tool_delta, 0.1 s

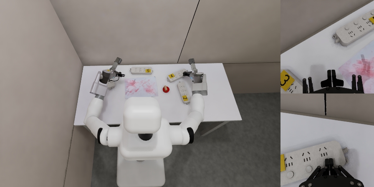R 430 1203 846, -17 71 69, 97 0 25, 0. L -166 1146 796, 31 73 61, 88 2 -48, 0. Camera 1250, 1 89 46, 100 -1 0

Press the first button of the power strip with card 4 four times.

R493498507500500500500 L537542539505507493500
